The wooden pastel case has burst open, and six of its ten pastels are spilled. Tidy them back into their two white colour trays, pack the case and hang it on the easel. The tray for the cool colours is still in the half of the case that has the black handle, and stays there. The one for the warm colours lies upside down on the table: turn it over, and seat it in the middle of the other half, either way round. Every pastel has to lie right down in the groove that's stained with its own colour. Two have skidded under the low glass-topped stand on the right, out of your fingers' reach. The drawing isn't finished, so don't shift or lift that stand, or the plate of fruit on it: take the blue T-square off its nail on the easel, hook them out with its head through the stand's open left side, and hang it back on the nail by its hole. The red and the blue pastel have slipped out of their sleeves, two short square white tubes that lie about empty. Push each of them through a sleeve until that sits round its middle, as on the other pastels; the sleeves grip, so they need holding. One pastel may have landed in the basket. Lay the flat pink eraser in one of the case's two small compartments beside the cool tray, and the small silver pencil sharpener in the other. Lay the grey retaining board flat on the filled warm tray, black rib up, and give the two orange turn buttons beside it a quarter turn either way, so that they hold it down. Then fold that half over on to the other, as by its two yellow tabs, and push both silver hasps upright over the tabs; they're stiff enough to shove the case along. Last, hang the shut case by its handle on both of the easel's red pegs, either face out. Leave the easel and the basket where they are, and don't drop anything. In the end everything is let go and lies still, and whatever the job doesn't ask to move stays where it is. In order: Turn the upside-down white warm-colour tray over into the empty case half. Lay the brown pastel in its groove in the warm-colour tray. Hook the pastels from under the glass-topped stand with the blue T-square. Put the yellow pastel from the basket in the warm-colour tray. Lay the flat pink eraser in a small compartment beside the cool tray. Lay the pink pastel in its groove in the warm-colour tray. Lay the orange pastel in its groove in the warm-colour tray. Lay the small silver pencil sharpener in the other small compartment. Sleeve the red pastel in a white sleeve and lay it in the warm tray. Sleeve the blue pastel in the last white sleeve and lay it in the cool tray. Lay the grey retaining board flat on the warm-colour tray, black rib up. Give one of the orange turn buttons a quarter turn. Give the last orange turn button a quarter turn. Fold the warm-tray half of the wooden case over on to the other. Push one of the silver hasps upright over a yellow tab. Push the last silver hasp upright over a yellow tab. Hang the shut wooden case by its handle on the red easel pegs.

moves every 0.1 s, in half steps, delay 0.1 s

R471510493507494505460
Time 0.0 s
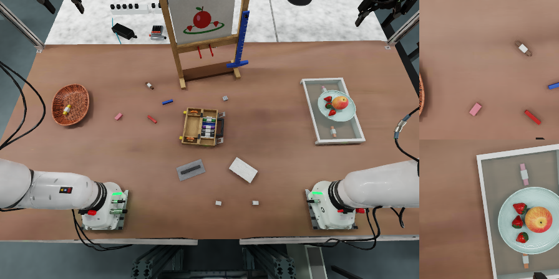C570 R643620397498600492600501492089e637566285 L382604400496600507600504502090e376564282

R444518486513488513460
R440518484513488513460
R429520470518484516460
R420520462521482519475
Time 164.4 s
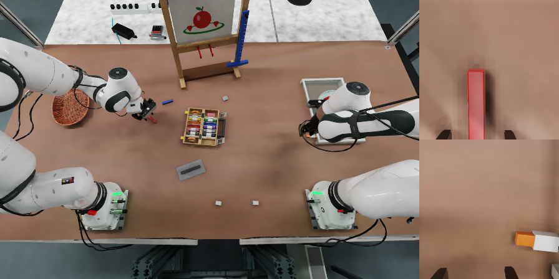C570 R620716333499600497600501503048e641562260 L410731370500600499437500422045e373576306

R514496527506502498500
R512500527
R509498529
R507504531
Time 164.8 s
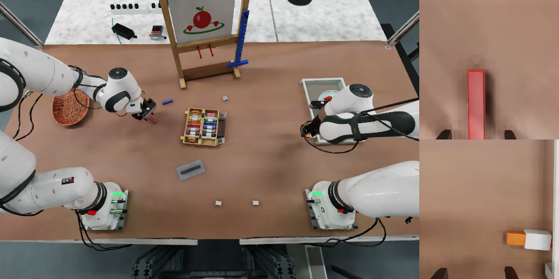C570 R622716332499600498600501502048e641562260 L410731370500600499437500423045e373576306

R505508532
R505508532
R505506532
R505502532
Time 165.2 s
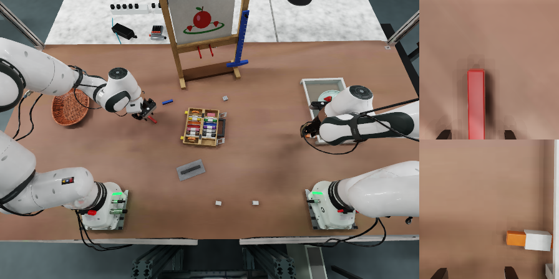C570 R622717332499600499600501502048e640562261 L410731370500600499437500423045e373576306

R505500532
R504498533
R505498532
R506500526
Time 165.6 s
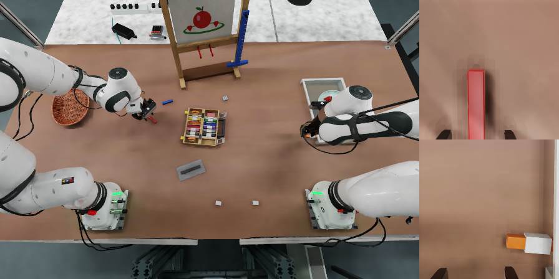C570 R622717335499600500600501502048e640562263 L410731370500600499437500423045e373576306

R504502517
R504502507
hold
hold
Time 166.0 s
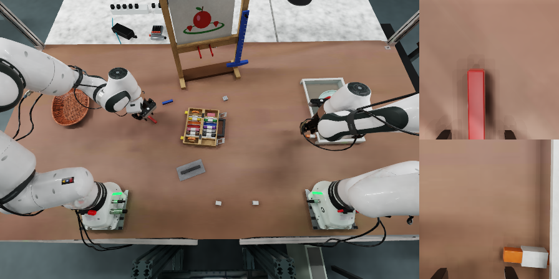C570 R623718337500600499600500502048e639562265 L410731370500600499437500423045e373576306

R499496496
R497496497
R497496497
R496496495
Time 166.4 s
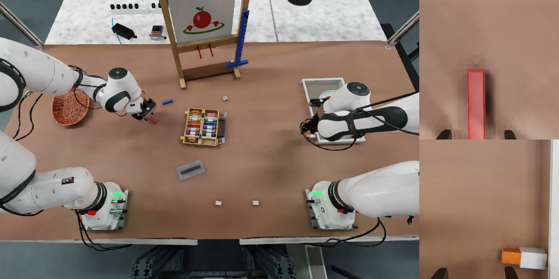C570 R623718337500600499600500503048e639562265 L410731370500600499437500423045e373576306

R496496495
R496496495
R496496495
R496496495
R502498496500486500500
R507500496500470500500
R513502497501456502500
R517504496501448502500
R517504496501446502500
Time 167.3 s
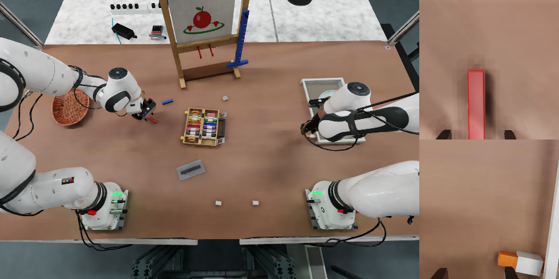C570 R625718337501600499597500524048e640562266 L410731370500600499437500423045e373576306

R515506496501446502500
R513506497501444502500
R514508499501444502500
R514508499501444502500
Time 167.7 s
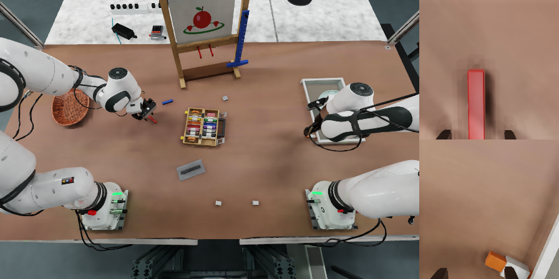C570 R628719336501600499588500547048e641562266 L410731370500600499437500423045e373576306

R516510500501444502500
R516510500501444502500
R516512500501444502500
R517512502501444502500
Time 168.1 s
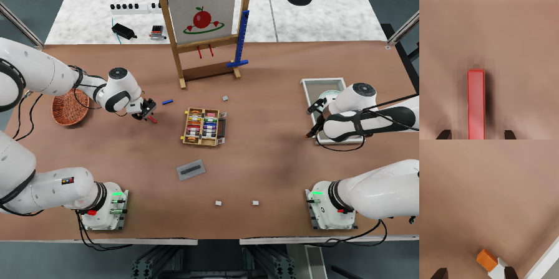C570 R630719336500600499569501572048e642562266 L410731370500600499437500423045e373576306

R517512502503444500500
R518514503503444500500
R520514502503446500500
R518516500500446500500
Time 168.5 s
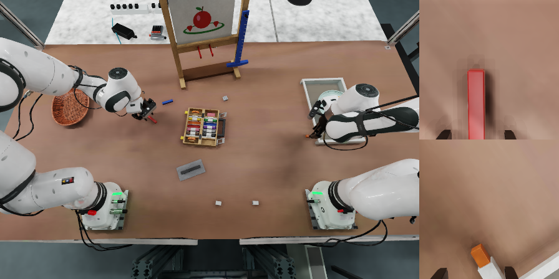C570 R633720336500600500549501587048e643563266 L410731370500600499437500423045e373576306

R520516502500444500500
R518518503502444499500
R518520503502444499500
R518528503500456497500
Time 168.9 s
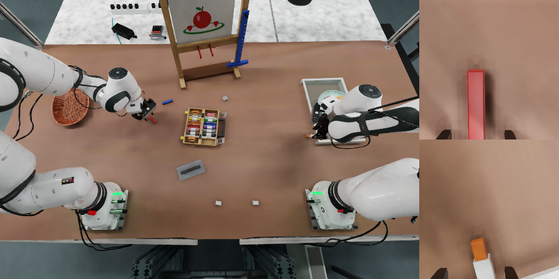C570 R635720336499600500521500598048e644563267 L410731370500600499437500423045e373576306

R518534503500466497500
R517538504500480497500
R514540504499488496500
R513538503499494496500
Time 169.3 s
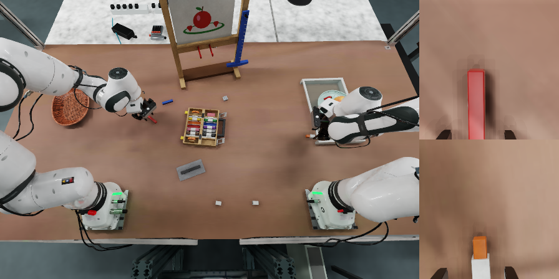C570 R635723336499600500510500600048e643563271 L410731370500600499437500423045e373576306

R511534504
R512534505
R514532507
R515528509
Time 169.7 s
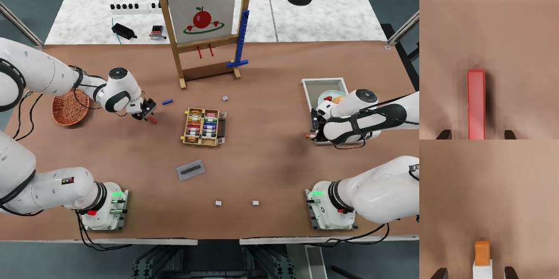C570 R635726335498600500509501600048e640564275 L410731370500600499437500423045e373576306

R516522507
R516516510
R516512510
R515510511
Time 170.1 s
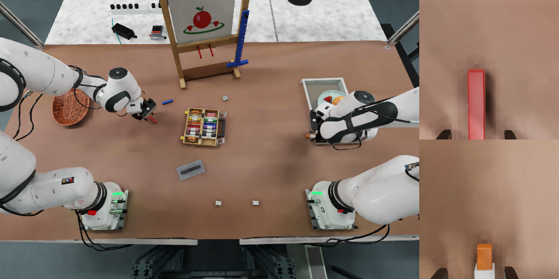C570 R635728335499600499508501600048e638564277 L410731370500600499437500423045e373576306

R515510511
R513510510
R512508508
R507506505
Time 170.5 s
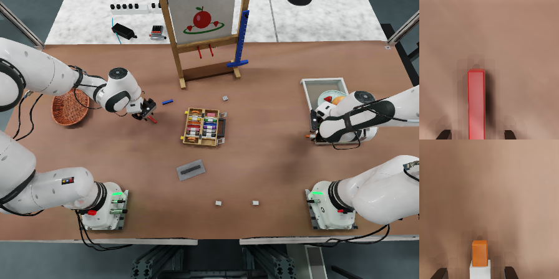C570 R636729336500600500508500600047e637564279 L410731370500600499437500423045e373576306

R503502503
R504500502
hold
hold
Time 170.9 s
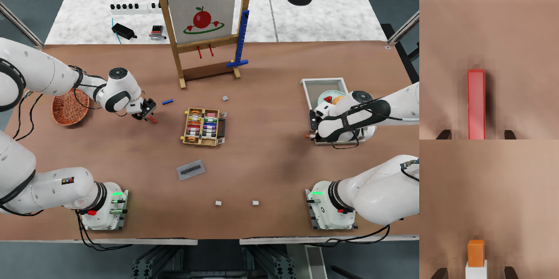C570 R636729336501600500508500600047e636565280 L410731370500600499437500423045e373576306

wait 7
R503498500501502502460
R503498500501502502460
R503498500501502502460
R502500493498500501469
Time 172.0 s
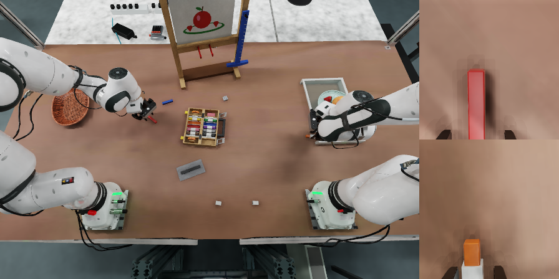C570 R637729337500600501509499600016e636565280 L410731370500600499437500423045e373576306

R501502492498498501483
R501502492498498501484
R499502493498500501484
R499502493
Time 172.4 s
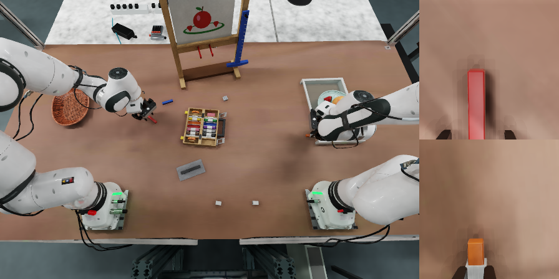C570 R637729337500600501509499600016e636565280 L410731370500600499437500423045e373576306

R499502493
R499502493
R501502492
R499486493
R499472493
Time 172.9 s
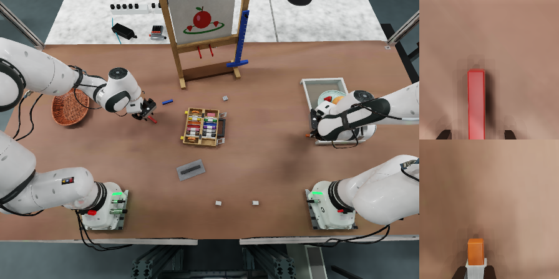C570 R637729337500600501508499600016e637564279 L410731370500600499437500423045e373576306

R491436492
R482400497
R453396505501504504490
R425402513505504506490
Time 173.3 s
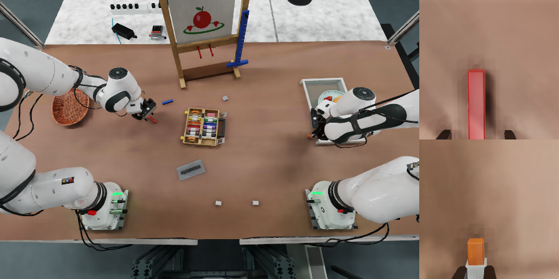C570 R637722336502600497509503600017e642563271 L410731370500600499437500423045e373576306

R395414517507500505490
R404432519508498504490
R401454512504498502493
R397474507
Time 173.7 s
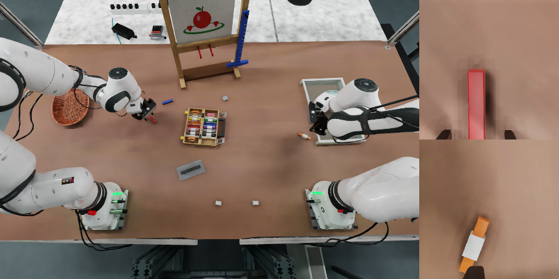C570 R627714339500600500509500600000e646563263 L410731370500600499437500423045e373576306

R386484506
R500500500
R500500500500500500500
R514502499
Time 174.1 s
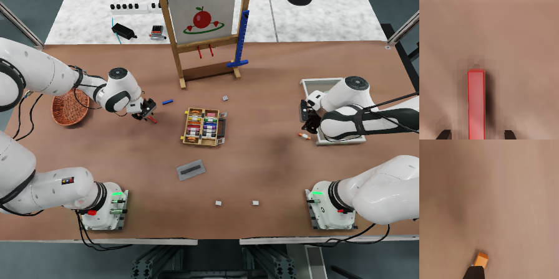C570 R621713340498600500510500600000e646563263 L410731370500600499437500423045e373576306

hold
R487498497
R486498496
R486498496
R487498497
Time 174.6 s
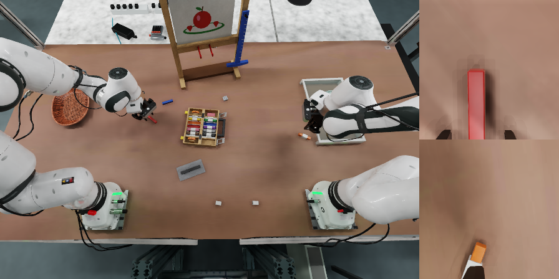C570 R621713340498600500510500600000e646563263 L410731370500600499437500423045e373576306

R490498498
R495498497
hold
hold
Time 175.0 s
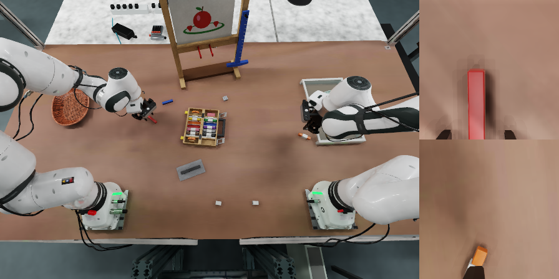C570 R620713340499600500508500600000e646563263 L410731370500600499437500423045e373576306

hold
hold
hold
hold
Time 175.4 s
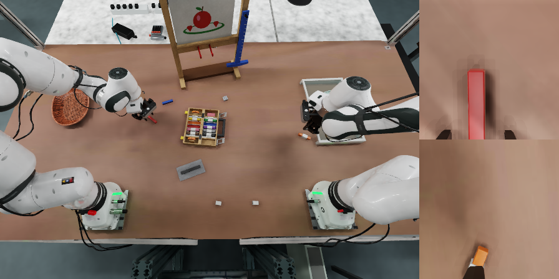C570 R620713340499600500509500600000e646563263 L410731370500600499437500423045e373576306

R507492496500508500540
R515488493500516500540
R531488485500530500540
R546490477500540500534
